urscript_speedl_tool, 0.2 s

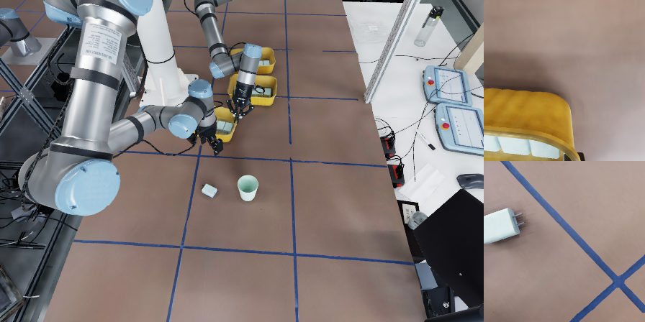R -138 929 716, 0 100 0, -69 0 73, 78. L -32 960 898, -23 82 -52, 96 11 -26, 8. Camera 1017, -1 82 57, 100 1 0

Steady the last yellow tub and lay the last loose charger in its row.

speedl(in_tool([0.175, -0.141, 0.034, 0.00, -0.04, -0.55]), a=5) # right
rq_move(29) # right
speedl(in_tool([0.000, 0.000, 0.000, 0.00, 0.00, 0.00]), a=5) # left
rq_move(255) # left
